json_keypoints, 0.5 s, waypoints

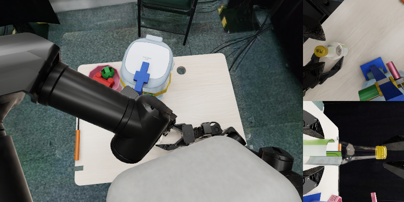R 261 3 73, 0 100 0, 100 0 0, 61. L 266 10 214, 1 1 -100, 70 -72 0, 48. Camera 153 33 914, 31 -3 -95, -9 -100 0
{"right": {"points": [261.4, -116.7, 73.7, 220.4, 3.2, 73.1, 301.4, 3.5, 73.1]}, "left": {"points": [264.8, 8.5, 333.8, 289.7, -14.5, 213.7, 242.4, 34.4, 213.8]}}

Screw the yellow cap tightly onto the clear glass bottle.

{"right": {"points": [261.5, -116.7, 73.9, 240.9, 3.2, 73.1, 280.9, 3.4, 73.1]}, "left": {"points": [262.8, 5.5, 333.7, 296.6, -1.9, 213.9, 230.6, 13.6, 213.5]}}
